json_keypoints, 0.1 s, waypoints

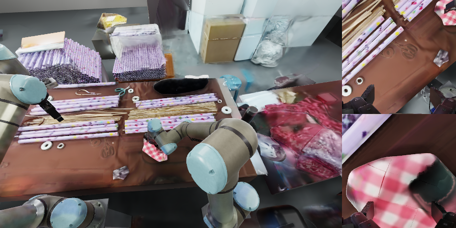R 379 44 22, 12 13 -98, -63 -75 -18, 88. L 371 447 424, 0 0 -100, -68 -73 0, 87. Camera -86 -55 955, 62 -4 -79, -9 -100 -1
{"right": {"points": [364.5, 28.5, 140.5, 412.8, 85.1, 32.1, 344.8, 3.9, 12.9]}, "left": {"points": [370.5, 447.1, 543.7, 334.1, 408.2, 423.5, 407.5, 486.5, 423.9]}}

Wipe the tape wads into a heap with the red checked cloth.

{"right": {"points": [362.0, 116.5, 137.4, 412.7, 171.2, 29.1, 340.7, 93.6, 9.7]}, "left": {"points": [370.5, 447.2, 543.3, 334.2, 408.2, 423.1, 407.5, 486.5, 423.4]}}
